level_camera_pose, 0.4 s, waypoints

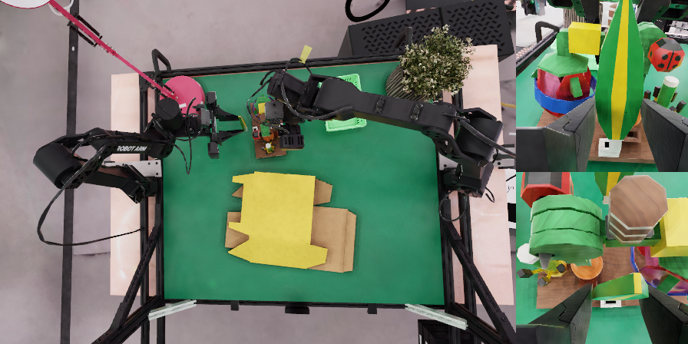R -38 750 171, -51 86 -4, -7 0 100, 31. L -145 745 163, 97 22 6, 8 -9 -99, 31. Camera 854, -12 99 4, 99 12 0
R490688293449586496493500600031 L464686291597522506508491401031

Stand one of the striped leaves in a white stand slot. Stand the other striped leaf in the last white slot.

R491688293450586496493500600000 L466688291598520505505497400000
